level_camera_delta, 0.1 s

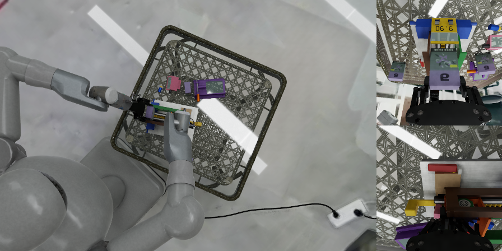R -20 1398 147, 2 99 10, -98 0 19, 5. L -168 1327 191, 49 87 -11, 19 2 98, 50. Camera 1491, 0 99 10, 100 0 0

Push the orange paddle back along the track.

R500500500500500500496 L500506501501500500457
